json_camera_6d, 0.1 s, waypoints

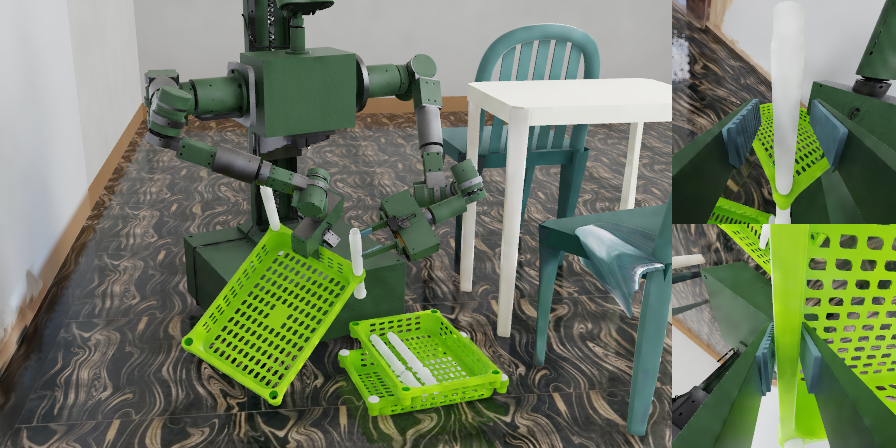R -43 66 1884, -1 58 81, -54 68 -49, 19. L 60 47 1725, -91 38 -16, -41 -79 47, 46. Camera 1111, 0 -94 -34
{"right": {"position": [-0.043, 0.066, 1.884], "rotation": [0.839, 0.449, -0.307, -0.543, 0.681, -0.491], "gripper": 0.019}, "left": {"position": [0.060, 0.047, 1.725], "rotation": [-0.053, -0.488, -0.871, -0.407, -0.786, 0.465], "gripper": 0.046}}

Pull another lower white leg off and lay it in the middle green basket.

{"right": {"position": [-0.043, 0.066, 1.885], "rotation": [0.840, 0.448, -0.305, -0.542, 0.681, -0.492], "gripper": 0.000}, "left": {"position": [0.052, 0.046, 1.719], "rotation": [-0.064, -0.491, -0.869, -0.408, -0.782, 0.472], "gripper": 0.045}}
